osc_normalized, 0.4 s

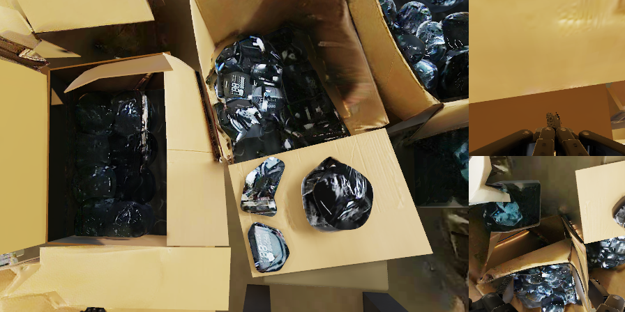R 378 -285 610, 48 1 -88, 2 100 2, 87. L 123 666 206, 70 23 -68, -12 97 21, 1. Camera 454 196 847, 12 12 -99, 1 -99 -12

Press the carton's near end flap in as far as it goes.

[0.000, 0.000, 0.000, 0.000, 0.000, 0.000, -0.99, 0.183, -0.029, 0.352, -0.003, 0.000, 0.002, 0.99]
